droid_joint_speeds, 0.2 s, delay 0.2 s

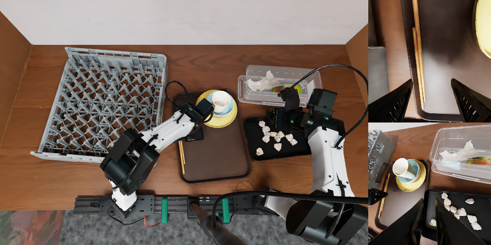R joints -20 76 56 -44 -29 -22, 314 -282 176, 53 32 -78, 21 -95 -24, 21. L joints -43 109 71 -50 -3 -49, 264 23 53, 7 2 -100, 13 -99 -1, 70. Camera 10 45 900, 35 -1 -94, -1 -100 1

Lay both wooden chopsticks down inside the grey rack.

[0.00, 0.00, 0.00, 0.00, 0.00, 0.00, 0.77, -0.01, 0.02, -0.05, 0.07, 0.00, -0.01, 0.24]
